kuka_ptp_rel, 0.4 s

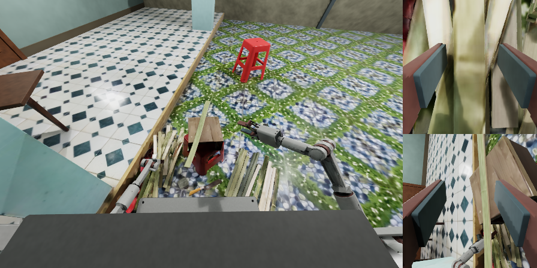R joints 109 -55 -102 -115 54 56 63, 567 -220 576, 74 53 -42, -13 -49 -86, 45. L joints -94 -103 95 -63 22 41 -19, 619 317 88, 47 2 -89, 5 -100 1, 48. Torso joints 149. Base. Camera 117 0 1093, 61 -2 -79, -2 -100 2

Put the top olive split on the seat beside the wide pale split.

R: GRIP(45.9)
L: PTP_REL {A1 0.03, A2 2.14, A3 3.52, A4 0.63, A5 -0.64, A6 -0.22, A7 -3.75}
L: GRIP(46.9)
